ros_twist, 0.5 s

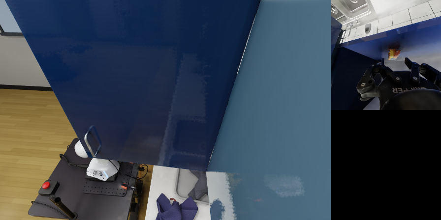R 662 -115 693, 74 -24 -62, 31 95 0, 73. Camera 454 -594 1111, -6 75 -65, 100 8 0

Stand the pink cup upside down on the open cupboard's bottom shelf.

twist: {linear: {x: -0.172, y: 0.080, z: -0.070}, angular: {x: 0.26, y: 0.17, z: -0.02}}
gripper: {position: 0.088}
